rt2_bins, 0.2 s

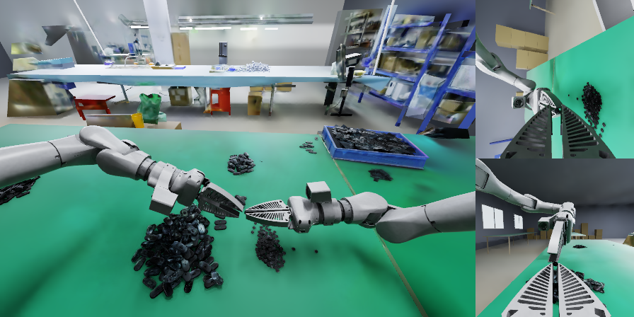R 248 -10 174, -4 100 -2, 100 4 -1, 7. L 243 30 195, -16 -90 -40, -2 41 -91, 17. Base. Camera -118 23 593, 84 1 -54, 1 -100 0

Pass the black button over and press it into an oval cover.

0 127 129 127 129 128 128 245 128 128 127 129 128 128 218 128 128 128
